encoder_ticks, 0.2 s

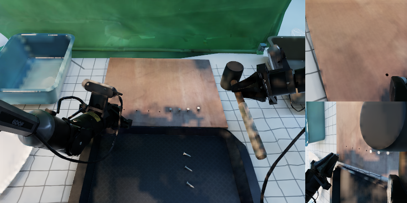R joints -13 112 -69 69 65 -44, 415 -203 125, 29 79 -54, 0 -57 -82, 19. L joints -23 108 -38 -1 -34 1, 405 130 55, 79 -32 -53, -38 -93 -1, 6. Camera 0 47 531, 67 -3 -74, -1 -100 3
1903,3325,1268,2837,2789,1542,19,1783,3275,1618,2036,1657,2055,6

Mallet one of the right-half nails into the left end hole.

1903,3325,1268,2837,2789,1542,0,1789,3320,1571,2042,1663,2048,1
